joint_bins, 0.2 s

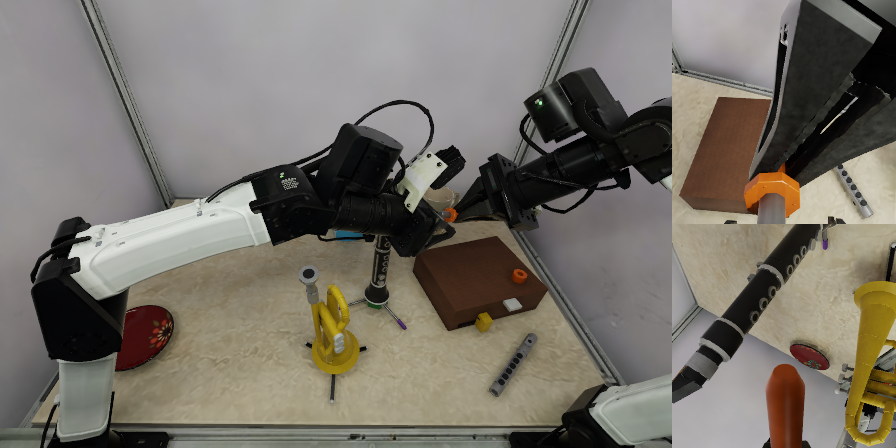R joints 33 76 101 -75 -20 113, 223 -185 352, 31 62 -72, -87 -12 -48, 10. L joints -69 115 122 -31 0 0, 208 -150 345, 32 -85 -41, -94 -35 0, 35. Camera -170 7 659, 77 0 -64, 0 -100 0

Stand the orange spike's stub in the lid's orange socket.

128 128 128 128 128 128 9 129 114 114 127 128 128 97
